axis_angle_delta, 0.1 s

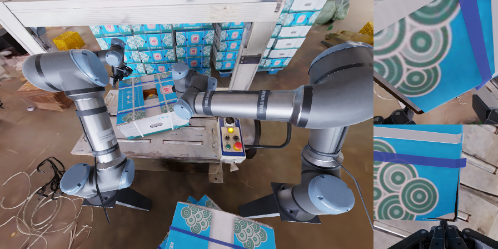R 427 60 148, 12 -5 -99, 40 -91 10, 0. L 684 609 148, -15 40 -91, -97 10 20, 88. Camera -115 3 757, 59 7 -80, 7 -100 -4

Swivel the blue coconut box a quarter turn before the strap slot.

right position: 0.0 0.0 0.0; rotation: 0.27 -0.75 0.60 0.1
left position: -0.1 0.1 0.1; rotation: 0.41 0.89 -0.18 0.2; gripper: 8.8
